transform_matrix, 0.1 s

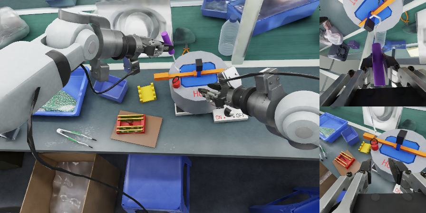R 495 -1 260, 56 55 -62, 61 -78 -14, 34. L 595 109 335, 51 -60 -62, 60 76 -24, 18. Camera 141 34 850, 44 15 -89, 8 -99 -12
right matrix: 0.564 0.607 0.560 0.495 0.296 -0.781 0.549 -0.001 0.771 -0.144 -0.620 0.260; gripper: 0.034
left matrix: -0.614 0.600 0.512 0.595 0.246 0.762 -0.599 0.109 -0.750 -0.242 -0.616 0.335; gripper: 0.018

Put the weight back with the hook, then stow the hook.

right matrix: 0.471 0.693 0.547 0.498 0.425 -0.721 0.548 -0.011 0.773 -0.026 -0.633 0.249
left matrix: -0.685 0.491 0.539 0.591 0.092 0.791 -0.604 0.110 -0.723 -0.364 -0.587 0.334; gripper: 0.000
